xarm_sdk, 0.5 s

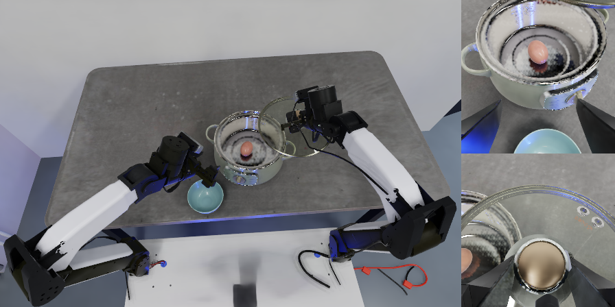R 359 -205 228, 67 16 -72, 24 -97 1, 44. L 237 74 207, 53 -55 -65, -72 -69 0, 66. Camera -163 18 908, 52 -1 -86, -6 -100 -2
right.set_servo_cartesian([358.7, -204.9, 227.6, 179.3, -43.8, 14.1])
right.set_gripper_position(423)
left.set_servo_cartesian([237.0, 73.6, 207.5, -179.8, -49.3, -46.3])
left.set_gripper_position(641)

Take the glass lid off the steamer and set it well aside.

right.set_servo_cartesian([365.3, -271.1, 241.8, 179.8, -47.5, 3.4])
right.set_gripper_position(0)
left.set_servo_cartesian([237.1, 73.6, 207.5, -179.8, -49.2, -46.3])
left.set_gripper_position(629)
